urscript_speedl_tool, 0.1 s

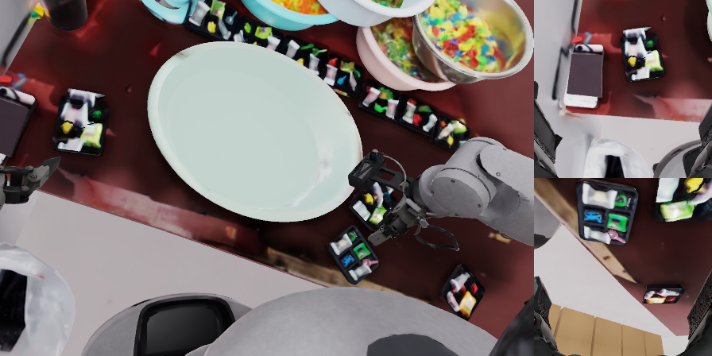R 485 684 149, 10 99 -7, 68 -2 73, 121. L -162 627 202, 16 55 82, 98 0 -19, 121. Camera 858, 31 91 28, 95 -33 0

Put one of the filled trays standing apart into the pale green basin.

speedl(in_tool([-0.061, -0.038, 0.077, 0.04, 0.17, 0.12]), a=5) # right
rq_move(0) # right
speedl(in_tool([0.000, 0.000, 0.000, 0.00, 0.00, 0.00]), a=5) # left
rq_move(0) # left
